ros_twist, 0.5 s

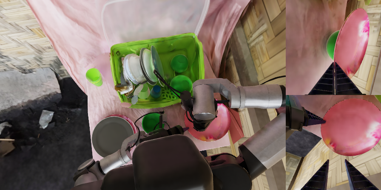R 165 -281 229, -23 -23 -95, 62 -78 4, 40. L 171 -227 77, 16 -87 -47, 9 -46 88, 3. Camera 150 17 1076, 24 -5 -97, -22 -98 0

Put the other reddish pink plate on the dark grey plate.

right_twist: {linear: {x: 0.000, y: 0.000, z: 0.000}, angular: {x: 0.00, y: 0.00, z: 0.00}}
right_gripper: {position: 0.040}
left_twist: {linear: {x: 0.000, y: -0.001, z: 0.000}, angular: {x: 0.00, y: -0.01, z: 0.00}}
left_gripper: {position: 0.000}
